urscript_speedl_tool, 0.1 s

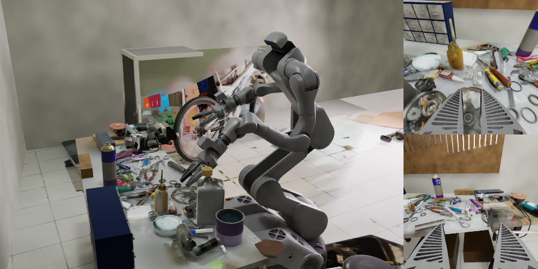R -24 675 2065, -87 38 -30, -33 0 94, 119. L -70 778 1529, -68 60 -42, -53 -1 85, 39. Camera 855, 0 34 94, 100 0 0

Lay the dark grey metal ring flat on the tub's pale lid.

speedl(in_tool([0.000, 0.000, 0.000, 0.00, 0.00, 0.00]), a=5) # right
rq_move(3) # right
speedl(in_tool([0.005, 0.145, 0.016, -0.26, 0.06, 0.15]), a=5) # left
rq_move(172) # left
